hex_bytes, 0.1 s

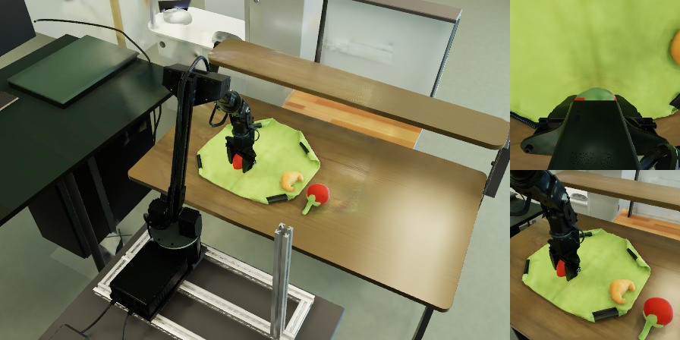R -35 818 872, -1 100 -2, 71 -1 -71, 41. Camera 858, 0 70 72, 100 0 0

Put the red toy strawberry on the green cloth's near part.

7FA819835800800800FFF
